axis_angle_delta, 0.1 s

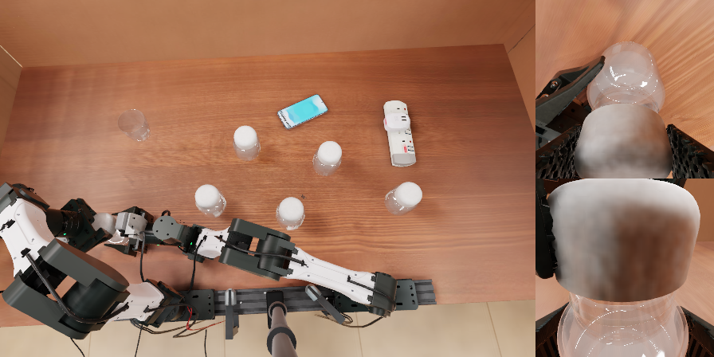R 195 411 47, 13 99 -2, 99 -13 0, 76. L 193 415 108, 14 -23 -96, 80 60 -3, 60. Camera 4 4 930, 33 0 -94, -5 -100 -1

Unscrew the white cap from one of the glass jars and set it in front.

right position: -0.2 0.0 -0.1; rotation: -0.13 -0.30 0.94 0.6; gripper: 6.3
left position: 1.0 1.5 2.4; rotation: 0.41 -0.90 0.17 3.2; gripper: 4.7
